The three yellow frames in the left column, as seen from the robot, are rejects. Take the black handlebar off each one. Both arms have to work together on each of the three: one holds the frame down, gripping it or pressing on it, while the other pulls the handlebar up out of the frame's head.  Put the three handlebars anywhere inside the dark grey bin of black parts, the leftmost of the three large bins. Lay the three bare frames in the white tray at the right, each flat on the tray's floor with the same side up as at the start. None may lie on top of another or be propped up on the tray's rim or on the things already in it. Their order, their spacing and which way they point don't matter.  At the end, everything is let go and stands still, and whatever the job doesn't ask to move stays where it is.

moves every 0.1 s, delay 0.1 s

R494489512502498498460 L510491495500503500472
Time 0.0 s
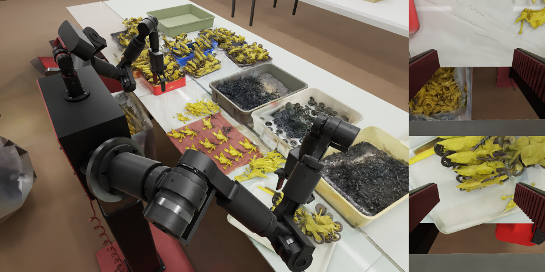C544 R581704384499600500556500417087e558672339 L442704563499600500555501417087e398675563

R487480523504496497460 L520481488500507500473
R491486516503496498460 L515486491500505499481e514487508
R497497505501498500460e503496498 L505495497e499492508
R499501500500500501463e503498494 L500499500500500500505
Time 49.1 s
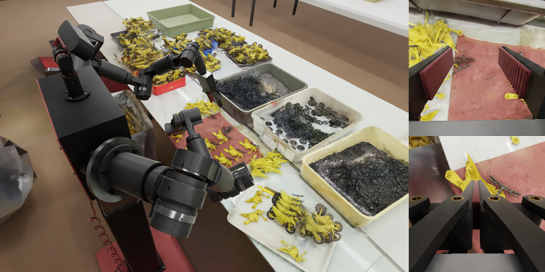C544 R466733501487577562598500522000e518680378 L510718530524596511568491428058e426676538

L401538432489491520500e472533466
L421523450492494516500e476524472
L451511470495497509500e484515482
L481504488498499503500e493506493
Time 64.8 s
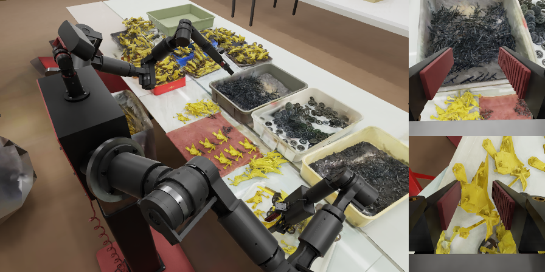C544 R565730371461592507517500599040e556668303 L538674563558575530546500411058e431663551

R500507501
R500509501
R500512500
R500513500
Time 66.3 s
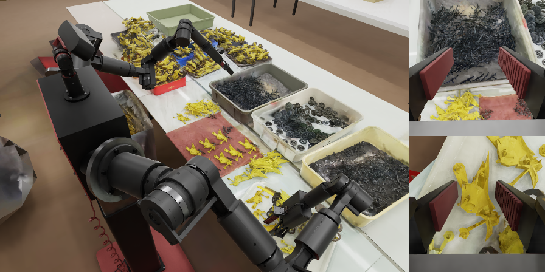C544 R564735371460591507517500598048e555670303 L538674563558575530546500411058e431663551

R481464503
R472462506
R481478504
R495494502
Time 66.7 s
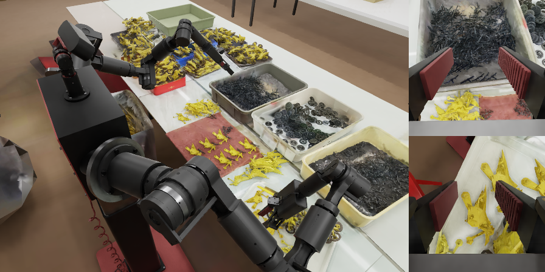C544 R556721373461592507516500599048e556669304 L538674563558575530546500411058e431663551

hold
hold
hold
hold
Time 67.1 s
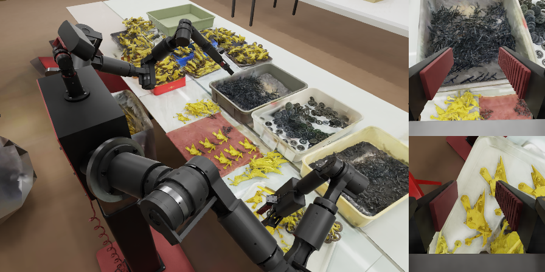C544 R556721373461592507516500599048e556669304 L538674563558575530546500411058e431663551

hold
hold
hold
hold
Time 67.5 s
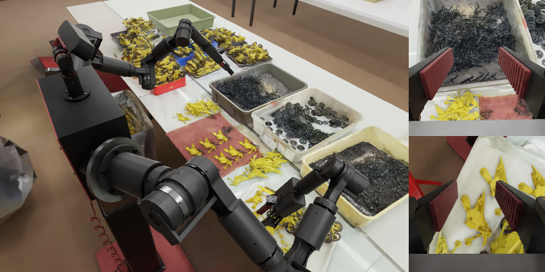C544 R556721373461592507516500599048e556669304 L538674563558575530546500411058e431663551

hold
hold
hold
hold
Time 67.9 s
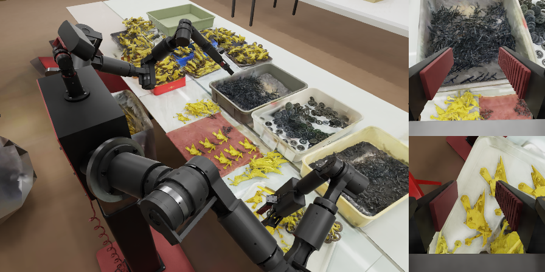C544 R556721373461592507516500599048e556669304 L538674563558575530546500411058e431663551

done
